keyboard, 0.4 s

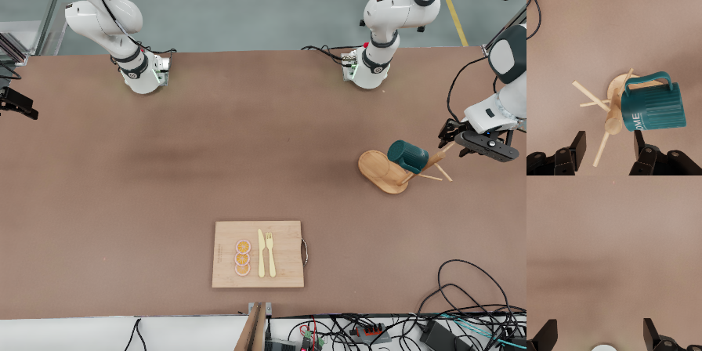R -604 543 360, -1 100 10, -100 -1 -2, 90. L 540 702 345, 0 100 0, -88 0 48, 57. Camera 1040, -1 94 35, 100 2 0

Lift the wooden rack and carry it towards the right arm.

L> a2 f18 s1 x1
